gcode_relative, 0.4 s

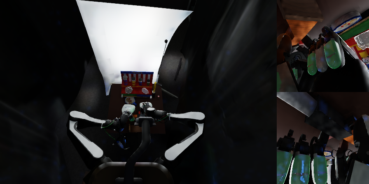R 359 -52 34, -21 71 -68, -94 4 33, 51, tips 45 110 70, 47 35 76, 21 76 6, 35 74 -11, 48 72 -25. L 365 11 23, -2 -65 -76, 100 -4 0, 21, tips 31 -94 72, 31 -46 74, 20 -73 13, 36 -71 1, 49 -73 -16. Camera -101 -20 1123, 54 0 -84, 0 -100 1

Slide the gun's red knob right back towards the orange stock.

T1 G91 G1 X0.8 Y0.6 Z0.1 A0.0 B0.0 C0.0 S57.3
T2 G91 G1 X0.0 Y0.0 Z0.0 A0.0 B0.0 C0.0 S0.0
